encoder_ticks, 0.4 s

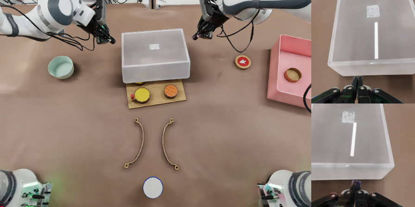R joints -10 41 34 -94 11 137 -86, 649 -195 134, -5 51 -86, 100 9 0, 0. L joints -6 33 -19 -102 -30 143 87, 623 192 135, 3 -51 -86, -100 -8 1, 0. Camera 19 -15 867, 37 1 -93, 0 -100 0
1939,2519,2438,976,2178,3611,1073,0,1980,2422,1831,888,1704,3673,3042,0

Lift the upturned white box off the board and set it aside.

1907,2464,2452,895,2195,3630,1057,0,1986,2334,1818,757,1678,3725,3045,0
